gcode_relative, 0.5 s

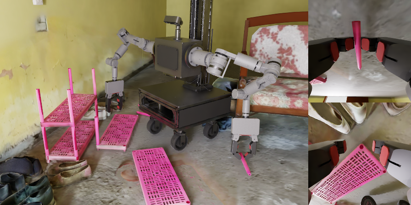R 222 -658 96, 5 -5 -100, -99 -11 -4, 106. L -164 550 41, 17 21 -96, -74 67 2, 3. Camera 1239 1547 1042, -52 -78 -34, -83 56 0

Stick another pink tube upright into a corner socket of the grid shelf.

T1 G91 G1 X0.0 Y0.0 Z0.0 A0.0 B0.0 C0.0 S105.8
T2 G91 G1 X4.4 Y1.3 Z30.1 A0.0 B-0.2 C-0.2 S0.0
